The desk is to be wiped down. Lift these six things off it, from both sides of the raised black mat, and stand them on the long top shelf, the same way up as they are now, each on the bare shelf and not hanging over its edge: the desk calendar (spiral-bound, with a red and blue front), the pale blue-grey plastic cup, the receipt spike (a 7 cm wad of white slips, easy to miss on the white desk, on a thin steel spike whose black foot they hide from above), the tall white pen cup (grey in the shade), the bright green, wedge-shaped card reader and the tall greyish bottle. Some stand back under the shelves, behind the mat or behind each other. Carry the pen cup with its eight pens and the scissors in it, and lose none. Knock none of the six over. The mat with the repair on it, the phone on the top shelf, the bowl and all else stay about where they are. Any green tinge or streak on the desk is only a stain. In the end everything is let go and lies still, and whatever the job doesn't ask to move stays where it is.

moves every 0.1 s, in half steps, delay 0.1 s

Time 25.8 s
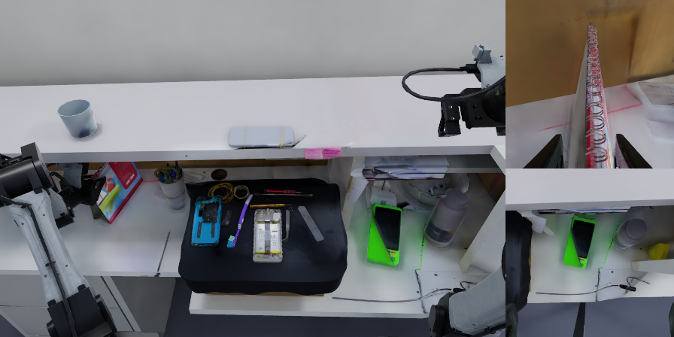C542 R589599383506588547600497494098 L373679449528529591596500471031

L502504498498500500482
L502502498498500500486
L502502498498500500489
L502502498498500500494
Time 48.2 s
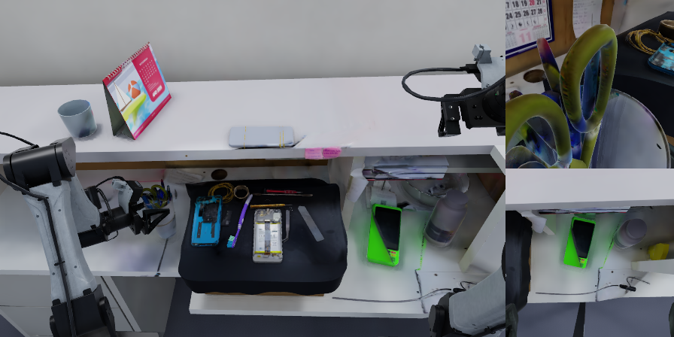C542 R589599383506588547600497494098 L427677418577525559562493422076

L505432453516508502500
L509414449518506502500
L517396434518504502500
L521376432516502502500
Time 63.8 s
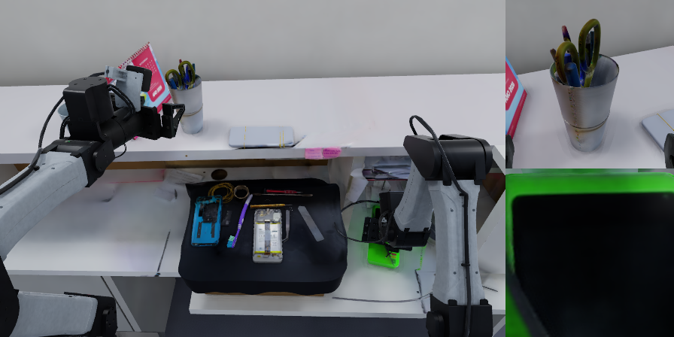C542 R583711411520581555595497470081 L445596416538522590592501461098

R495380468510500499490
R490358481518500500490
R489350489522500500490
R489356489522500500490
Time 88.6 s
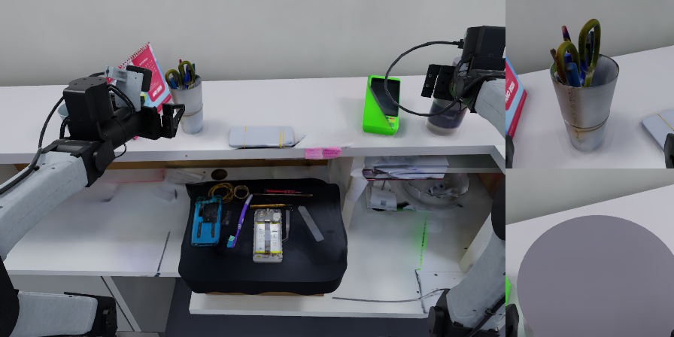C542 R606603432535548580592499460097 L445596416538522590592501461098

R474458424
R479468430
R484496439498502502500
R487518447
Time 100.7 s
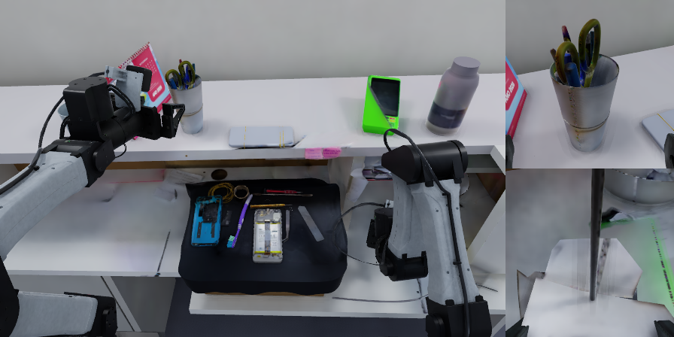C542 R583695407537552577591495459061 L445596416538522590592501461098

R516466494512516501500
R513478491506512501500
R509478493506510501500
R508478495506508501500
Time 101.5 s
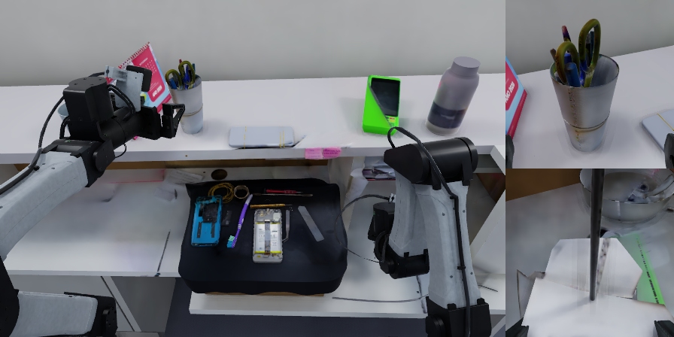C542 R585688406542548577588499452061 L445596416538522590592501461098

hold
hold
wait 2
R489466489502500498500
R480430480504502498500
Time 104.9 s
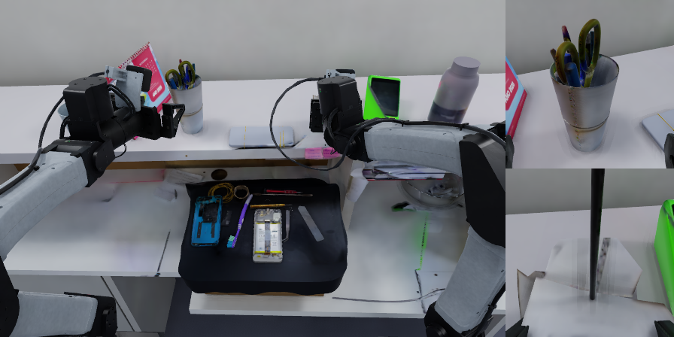C542 R539616434515533593599499485061 L445596416538522590592501461098

R491512535
R493516531
R497522528
R497528526
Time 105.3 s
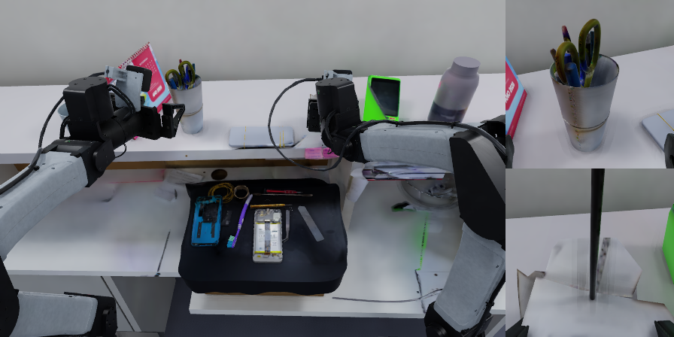C542 R538617436514531594599501485061 L445596416538522590592501461098

R498532524498496496500
R498536524496496496500
R498536520495496494500
R500534518493496495500
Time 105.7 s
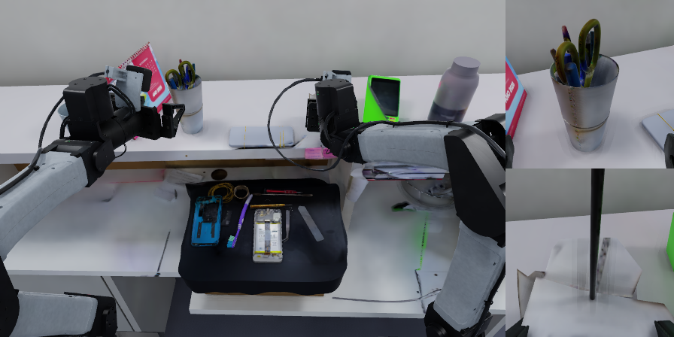C542 R537617437514530594599501485061 L445596416538522590592501461098

R500530516495496494500
R500530516495496494500
R500530516495496494500
R502530516493496495500
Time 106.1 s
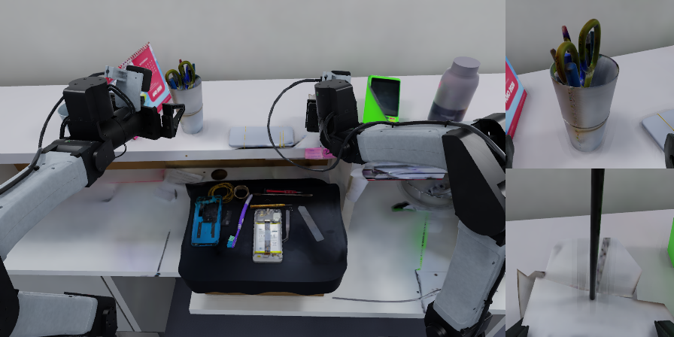C542 R537618438513530595599501486061 L445596416538522590592501461098

R501528512494496497500
R499512508
R496502504
hold
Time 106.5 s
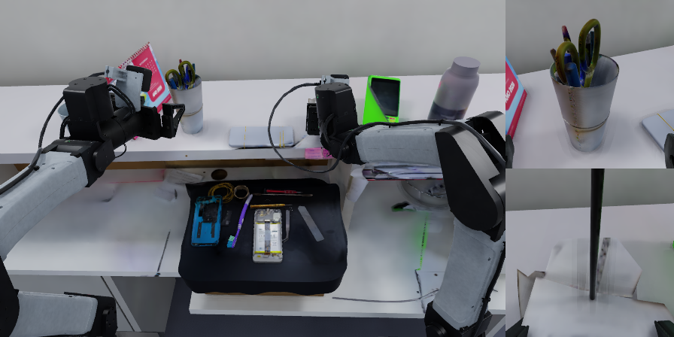C542 R538621439513532594599499487061 L445596416538522590592501461098

hold
hold
R500502502500500500538
R500502502500500500538
R500500502500500500520
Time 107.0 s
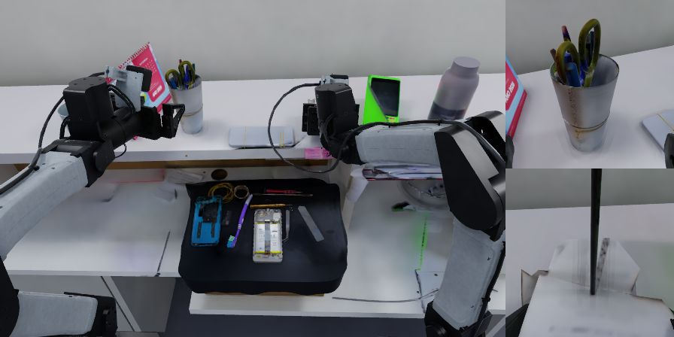C542 R537622439512532594599499487087 L445596416538522590592501461098

R500496500
R500496500
R500496500
R498484476
R495474452
R495462426
R495448408
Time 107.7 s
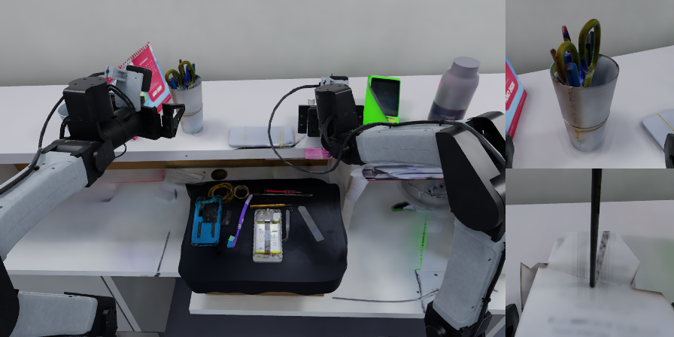C542 R537622437512534593599498488097 L445596416538522590592501461098

R495446408504504504500
R501464434504506504500
R506478443502508504500
R509490445500506502500
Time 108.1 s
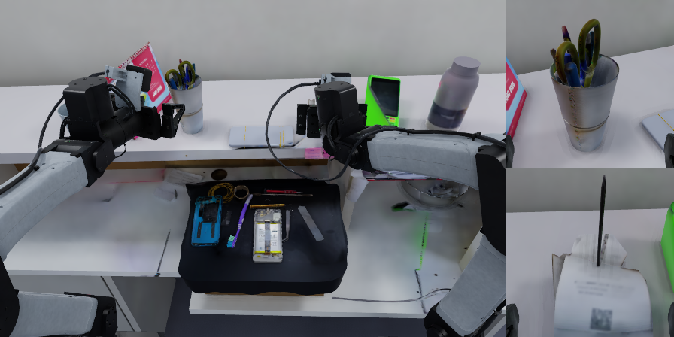C542 R535614426511532594599498489097 L445596416538522590592501461098

R506488443
R505482449502506504500
R506484455502506504500
R506490461
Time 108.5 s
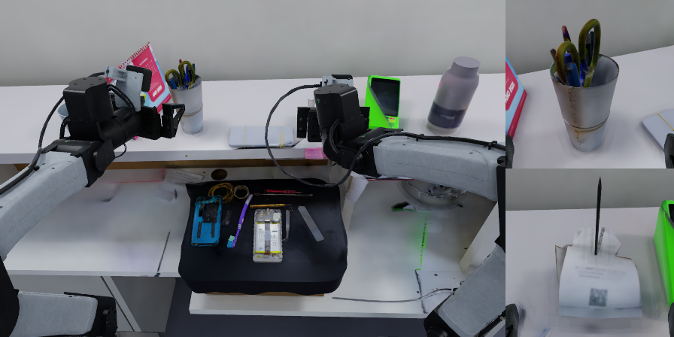C542 R534611421511532594599498489097 L445596416538522590592501461098

R508494463
R509494465
R508494463
R509494465
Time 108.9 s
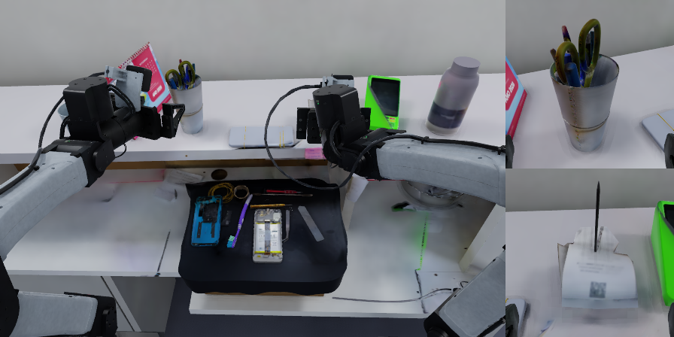C542 R534610418512531594599498488097 L445596416538522590592501461098

R509496469
R510498475
R508502479
R508504479
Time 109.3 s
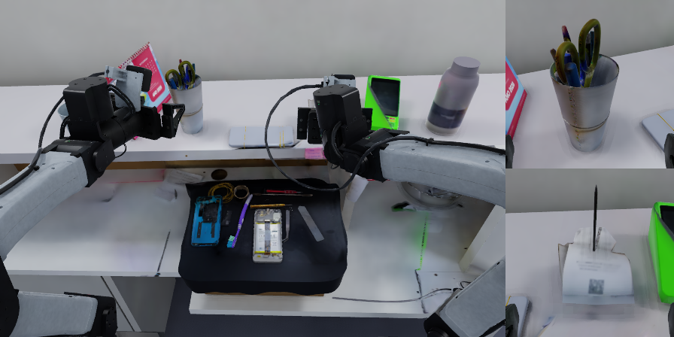C542 R534609416512531594599498488097 L445596416538522590592501461098

R508504479
R506504479
R507500485
R505498491
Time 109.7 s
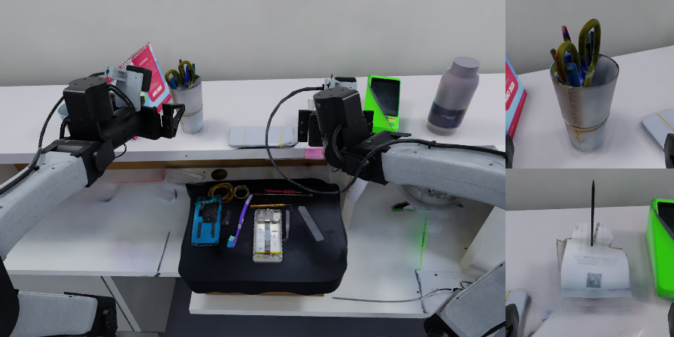C542 R535609414512531594599499487097 L445596416538522590592501461098

R504502496
hold
hold
hold
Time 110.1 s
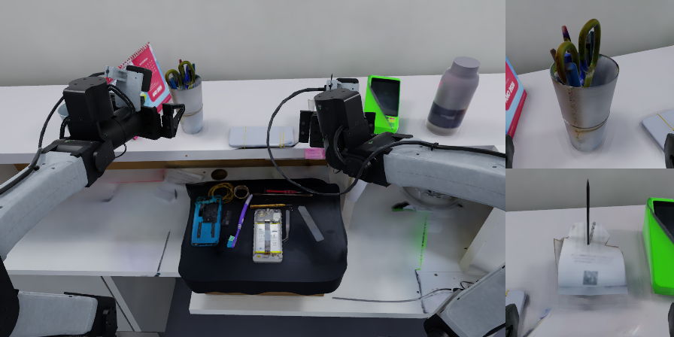C542 R535609414513531594599499486097 L445596416538522590592501461098

hold
hold
hold
hold
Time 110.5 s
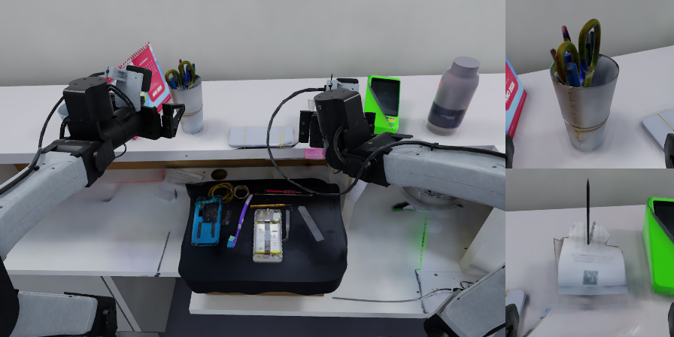C542 R535609414513531594599499486097 L445596416538522590592501461098

hold
hold
hold
hold
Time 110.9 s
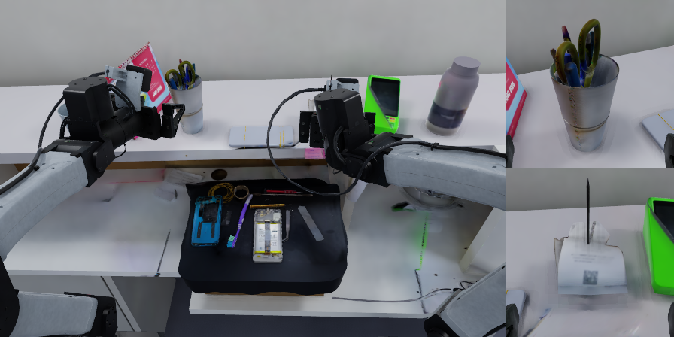C542 R535609414513531594599499486097 L445596416538522590592501461098

hold
hold
hold
hold
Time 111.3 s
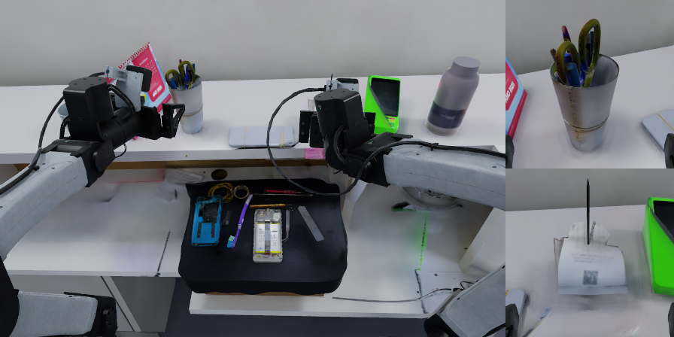C542 R535609414513531594599499486097 L445596416538522590592501461098

done
